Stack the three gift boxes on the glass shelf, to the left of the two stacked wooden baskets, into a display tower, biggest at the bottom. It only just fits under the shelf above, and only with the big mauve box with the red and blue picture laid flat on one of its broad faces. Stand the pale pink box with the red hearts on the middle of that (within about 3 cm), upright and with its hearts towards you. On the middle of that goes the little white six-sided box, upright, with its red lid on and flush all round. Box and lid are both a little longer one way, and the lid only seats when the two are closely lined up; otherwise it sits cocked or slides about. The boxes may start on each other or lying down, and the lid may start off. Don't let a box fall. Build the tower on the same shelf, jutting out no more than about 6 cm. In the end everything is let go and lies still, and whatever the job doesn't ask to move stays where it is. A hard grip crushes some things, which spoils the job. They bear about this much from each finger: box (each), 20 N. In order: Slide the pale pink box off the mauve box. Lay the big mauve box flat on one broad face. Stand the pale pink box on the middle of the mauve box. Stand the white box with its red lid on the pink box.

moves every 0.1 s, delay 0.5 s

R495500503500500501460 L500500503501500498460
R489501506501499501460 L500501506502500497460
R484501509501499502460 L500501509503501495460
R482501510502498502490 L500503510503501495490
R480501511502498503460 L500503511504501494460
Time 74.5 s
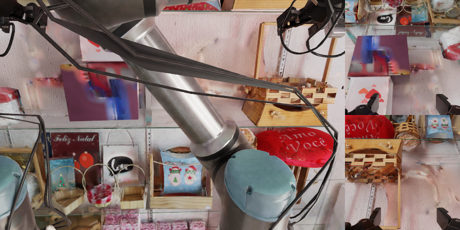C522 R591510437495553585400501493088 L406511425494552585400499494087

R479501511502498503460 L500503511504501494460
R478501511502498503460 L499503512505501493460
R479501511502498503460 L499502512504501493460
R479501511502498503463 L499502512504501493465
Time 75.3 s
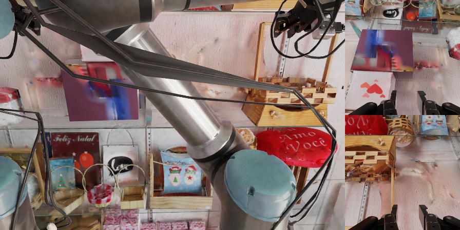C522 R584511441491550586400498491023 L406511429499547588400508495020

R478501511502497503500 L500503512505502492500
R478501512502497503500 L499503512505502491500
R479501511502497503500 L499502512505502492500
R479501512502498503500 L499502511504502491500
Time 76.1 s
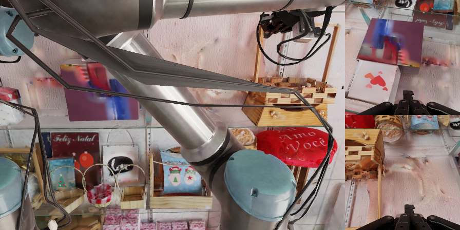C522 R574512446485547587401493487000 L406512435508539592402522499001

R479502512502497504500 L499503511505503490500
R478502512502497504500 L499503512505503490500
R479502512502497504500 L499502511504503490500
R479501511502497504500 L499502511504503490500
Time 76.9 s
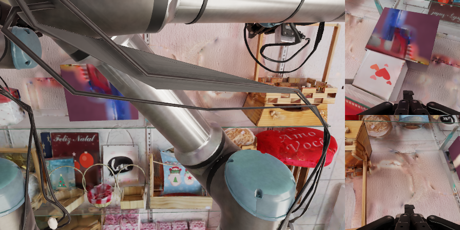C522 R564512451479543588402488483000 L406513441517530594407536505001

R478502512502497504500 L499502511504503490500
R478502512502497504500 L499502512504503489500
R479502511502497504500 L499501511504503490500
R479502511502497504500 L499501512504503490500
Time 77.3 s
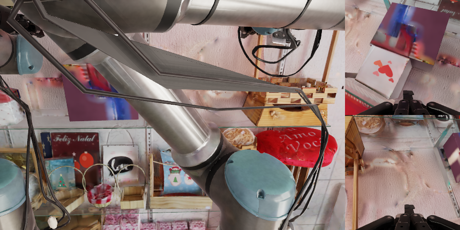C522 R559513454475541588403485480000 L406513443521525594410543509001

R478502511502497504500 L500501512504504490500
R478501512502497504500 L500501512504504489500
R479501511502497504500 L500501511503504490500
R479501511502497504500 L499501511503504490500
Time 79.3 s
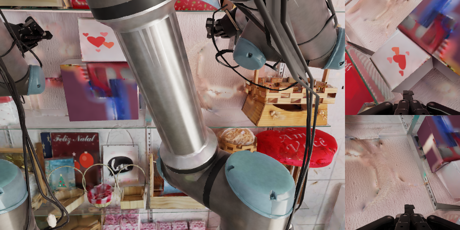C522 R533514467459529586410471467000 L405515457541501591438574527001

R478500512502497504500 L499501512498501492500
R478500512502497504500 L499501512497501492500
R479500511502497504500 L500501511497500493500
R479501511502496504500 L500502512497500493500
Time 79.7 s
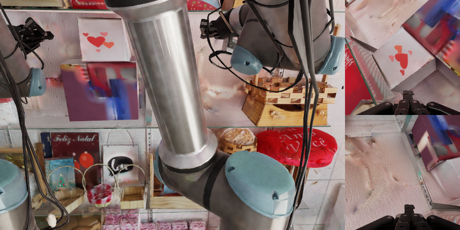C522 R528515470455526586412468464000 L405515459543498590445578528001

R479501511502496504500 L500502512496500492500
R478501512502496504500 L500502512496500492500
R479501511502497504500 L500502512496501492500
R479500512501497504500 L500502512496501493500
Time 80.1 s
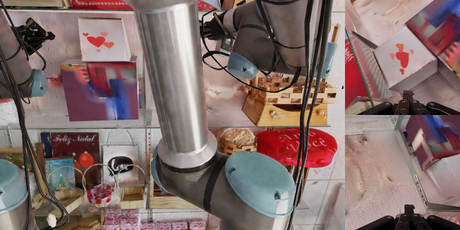C522 R523515472452523585415466461000 L405516462544497590450582527001

R479500512501497504500 L500502512496501493500
R478500512501496504500 L500502512496500493500
R479501511502496504500 L500501512497500493500
R479501511502496504500 L500501512497500493500
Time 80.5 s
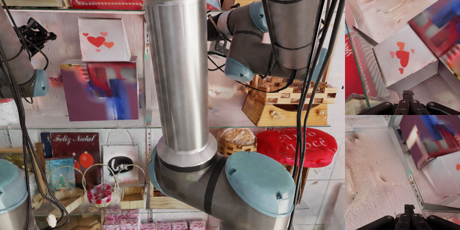C522 R518515475449520583417463458000 L405516465544496590456586525001

R479501511502497504500 L499502513497500493500
R478501512502497504500 L500502513497500492500
R479501511501497504500 L500502512497500493500
R479501511501497504500 L500502512496500493500
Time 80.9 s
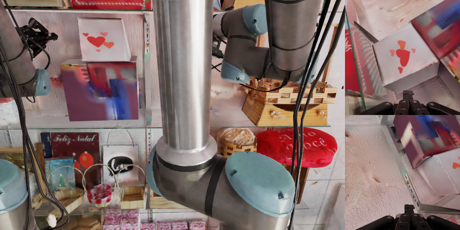C522 R513516477446518582419461455000 L405516467544497590461589522001

R478501511501497504500 L500501512496500493500
R478501512502496504500 L500501512496501493500
R479500511502497503500 L500502512496501493500
R479501512502496503500 L500502512497501493500
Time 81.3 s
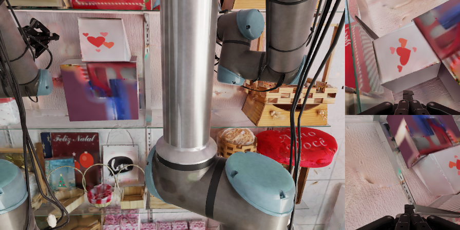C522 R508516480443515581422459453000 L405517470544496590466592520001

R479501512501497503500 L500502512497500493500
R478501512501497504500 L500502512497500493500
R479501511501497504500 L500502512497500493500
R479501511501497504500 L500502512497500493500
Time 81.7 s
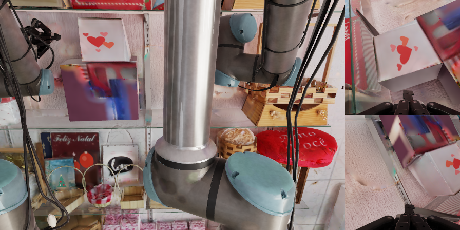C522 R503516482440512579425457450000 L404517473544497590472594517001

R478501511501497503500 L500502512497500494500
R478501512502497503500 L500502513497500494500
R479501511502497503500 L500501512497500494500
R479501511502497503500 L500502512497500494500
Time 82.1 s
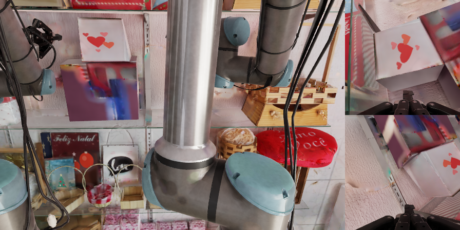C522 R498517485438510578427455448000 L404518476544496590477596515001

R479501511501497503500 L500502512497501494500
R478501512501497503500 L500502513497501494500
R479501511501497503500 L500502512497501494500
R479501511501497503500 L500502512497500494500
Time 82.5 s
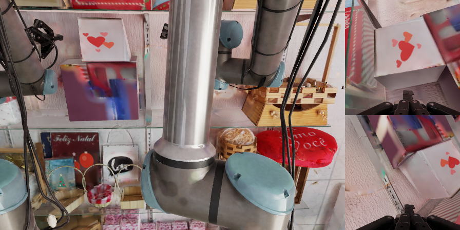C522 R493517488436507577430454446000 L404518478543496590482598513001

R480501511501497503500 L500502511497500494500
R480501510501497503500 L500502511497500495500
R482501510501497503500 L500502511497500495500
R483501509501497502500 L500501510497500496500
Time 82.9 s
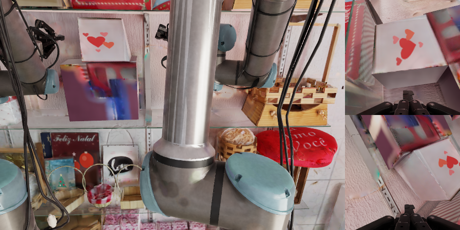C522 R488517490434505575432453443000 L404518481544496590487599510001

R485501508501498502500 L500501509498500496500
R486501507 L500501508498500496500
R487500507500499502500 L500501507499500497500
R488500506 L500501507499500497500
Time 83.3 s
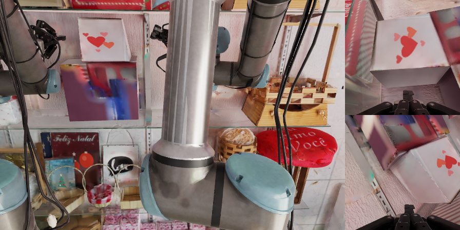C522 R483517493432502573435452441000 L404519484544496590492599508001

R489500506500499501500 L500501506
R491500505501499501500 L500501506499500498500
R492500505 L500501505
R492501504501499501500 L500501505499500498500
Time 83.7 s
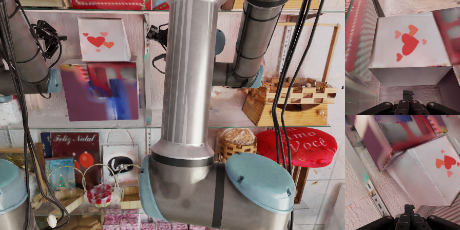C522 R480518494431501572437451440000 L404519485544496590495600506001

R493501504 L500501505
R493501503 L500501504
R494500503 L500501504499500498500
R495500503500499501500 L500501503
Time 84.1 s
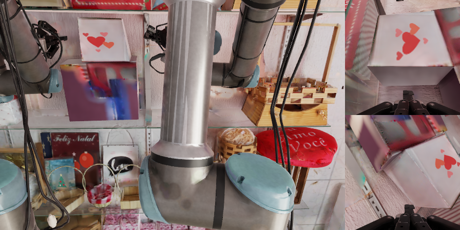C522 R477518496430500572438450440000 L404519487544496590497600506001

R495500503 L500500503
R496500503 L500500503
R496500502 L500500503
R495500502 L500501503
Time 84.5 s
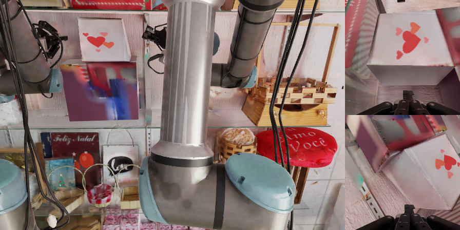C522 R476518496430499571438450439000 L404519488543496590498600505001

R495500502 L500501503499500499500
R495500502 L500501503
R496500502500499501500 L500501503
R496500503 L500501502
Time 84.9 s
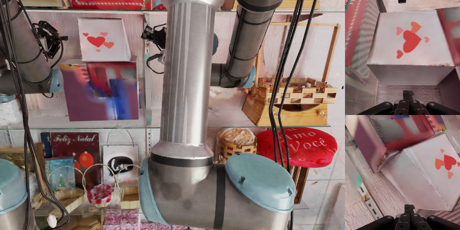C522 R475518497430499571439450439000 L404519488543496590499600505001

R496500503 L500500502499500499500
R496500502 L500500502
R497500502
R497500501
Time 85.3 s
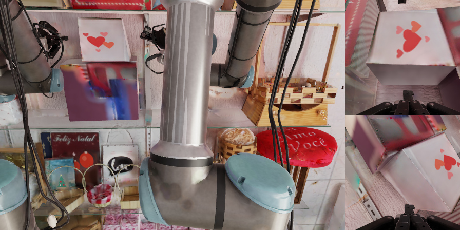C522 R474518497430499571439450439000 L404520489543496590500600504001

hold
hold
hold
hold
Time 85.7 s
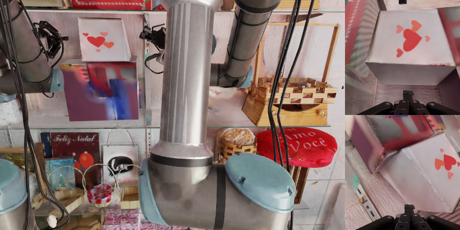C522 R473518498429498570440449438000 L404520489543497590500600503001

hold
hold
R497501504 L503500504
R492501508 L505499509
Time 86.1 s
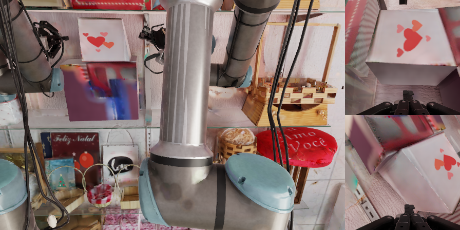C522 R473518498429498570440449438000 L404520489543497590501600503001

R488501512 L508499514
R486502514500499501500 L508499516
R485502515 L509498517
R486502515 L509498517500500501500
R486501514 L508498516
R487501514 L508498515
R488501513 L507499513
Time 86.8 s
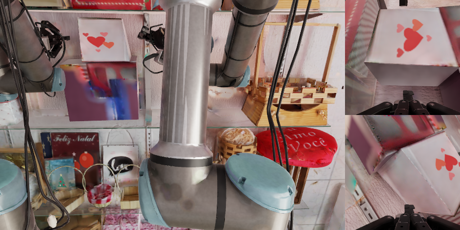C522 R471518500429498570440449438000 L405519492543497590501600503001

R490501510 L506499511
R491501509500499501500 L506499510
R492501507 L506499509501500501500
R492501507 L506499508
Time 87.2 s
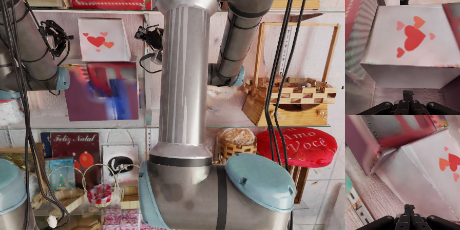C522 R467518503428497570441449438000 L407519496543497590500600503001

R492501506 L506500507
R492500506 L505500506
R493500505 L505500506
R494500505 L504499505
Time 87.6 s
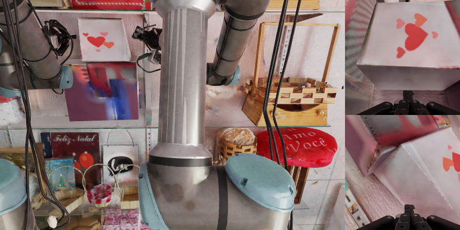C522 R465519506428497570441449437000 L409519498543497590500600503001

R494501504 L504499505
R495501504 L504499504
R495501503 L504500504
R496501503 L503500504
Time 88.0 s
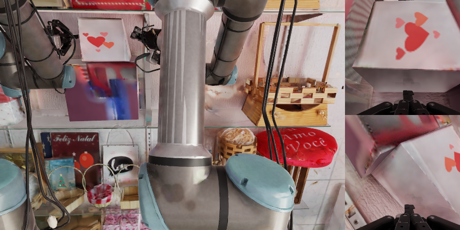C522 R463519507428497569442449437000 L410519500544497590499600504001

R496501503 L503500503
R497500503 L503500503
R497500503 L502500503
R497500502 L502500503
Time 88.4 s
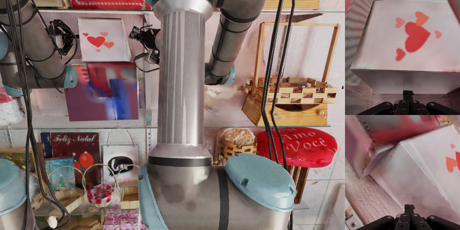C522 R461519508428497569442448437000 L411519501544497590499600504001

R497500502 L503500503
R496501502 L503500502
R496501502 L503500502
R496501502 L503500502
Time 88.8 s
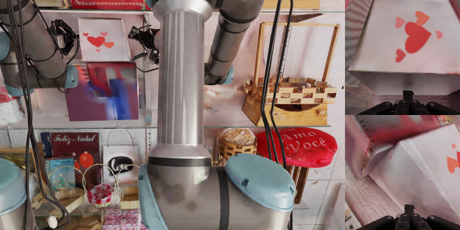C522 R461519509428497569442448437000 L412519502544497590499600504001

R496500502 L503500502
R497500501 L503500502
R498500501 L502500502
hold
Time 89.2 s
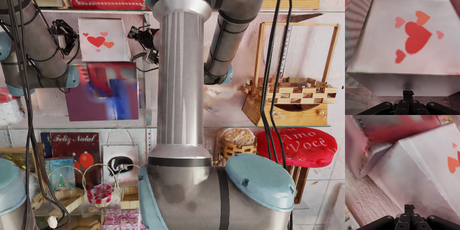C522 R460519509428497569442448437000 L413519502544497590499600504001

hold
hold
hold
R499501500 L501500500
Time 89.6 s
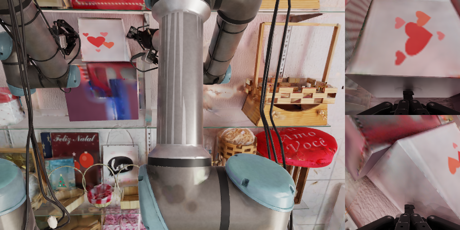C522 R459519509428497569442448437000 L413519503543497590499600504001

R498500500 L502500500
R498500500
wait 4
R499500499
L501500499
R499496499 L501496499
R499492499 L501492499
R499492499 L501492500
R499492499 L501492500
R499494499 L501494500
R499496499 L501495500
R499497499 L501497500
R499497499 L501497500
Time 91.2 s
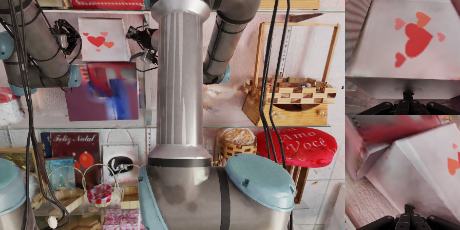C522 R458518510428497569442448437000 L414518503543497590499600504001

R499497498 L501498500
R499498498 L501498500
R500497492 L502497494
R501497487 L503497488
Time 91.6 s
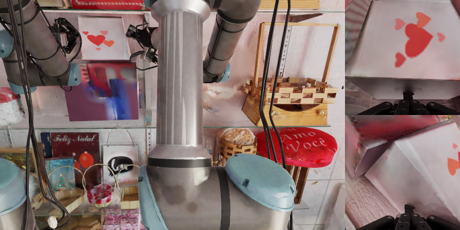C522 R458517510428497569442448437000 L414517503543497590499600504001

R502497481 L504497482
R502498479 L504498480
R503498477 L505498479
R503498476 L505499478
R503498475 L505499477
R503498476 L505499478
R503498476 L505499477
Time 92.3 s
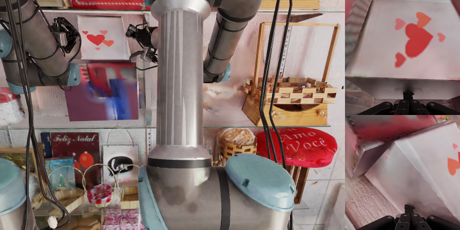C522 R458517507428497569442448437000 L414517500543497590499600504001

R503499475 L505499476
R504499474 L505499476
R503499476 L505499477
R504499475 L505499477
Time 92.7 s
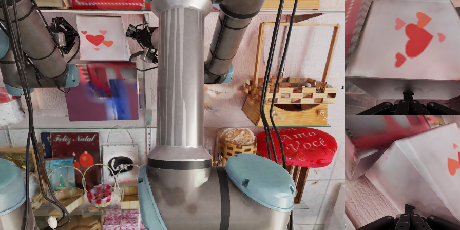C522 R459517502428497569442448437000 L415517495543497590499600504001

R503499475 L505499477
R504499475 L505499476
R503499476 L505499477
R503498476 L505499477
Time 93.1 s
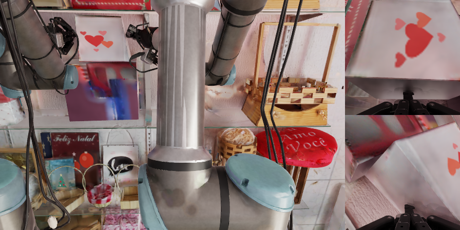C522 R460517496428497569442448437000 L416517490543497590499600504001

R503498475 L505499477
R504498475 L505499476
R503499476 L505499477
R504499476 L505499477
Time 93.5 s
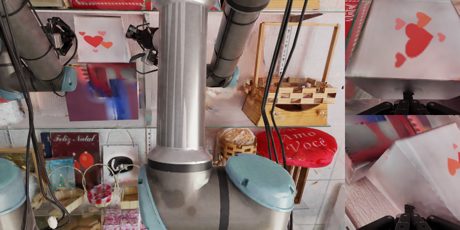C522 R461517491428497569442448437000 L417516484543497590499600504001

R504499475 L505499477
R504499475 L505500476
R503499476 L505500478
R505500476 L506501478
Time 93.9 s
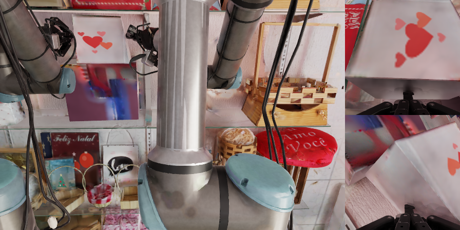C522 R462517486428497569442448437000 L418516479543497590499600504001

R506501476 L507501478
R507502476 L508502477
R507502478 L508502479
R509504479 L510504480
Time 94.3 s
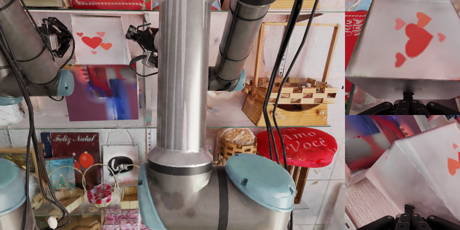C522 R463517480428497569442448437000 L419516473543497590499600504001

R511505480 L512505482
R513507481500501500500 L514507484
R514507483 L514507485
R515509485 L516509488500501500500
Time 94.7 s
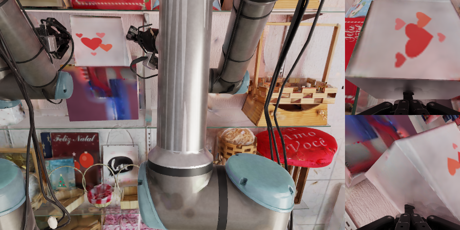C522 R465517475428497569442448437000 L420517468543497590499600504001

R517510488 L518510491
R518511490 L519511493500502500500
R518511492500501500500 L518511495
R518511494 L519512497
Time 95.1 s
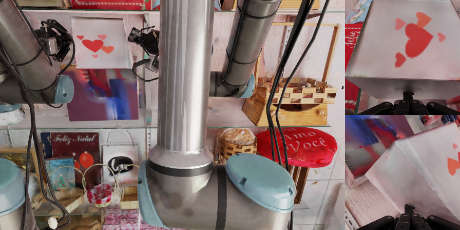C522 R467519471428497570441448438000 L423518464543497590499600504001

R518512496 L519513499500502501500
R519513497500502500500 L520514501
R518513498 L519513502
R519513498 L519513502500502500500
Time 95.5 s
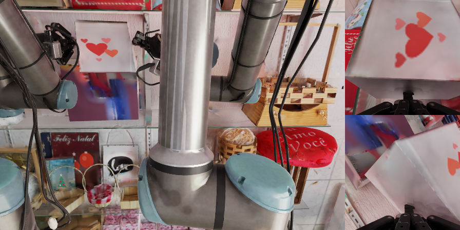C522 R471521468429497570441448438000 L427521462544497590499600504001

R519514499 L520513503
R519514499500501500500 L520514503500502500500
R518513499 L519513503
R518513499500502501500 L519514503500502500500
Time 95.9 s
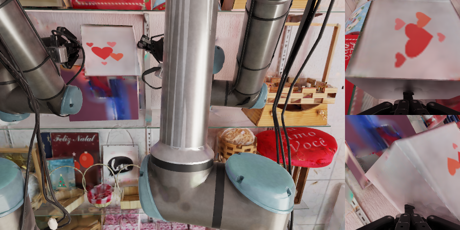C522 R476524468430497571440448439000 L432524462545497589499600504001

R518514499 L520514503
R519514499 L520514503500503500500
R518513499500502500500 L519513503
R518513499 L520513503
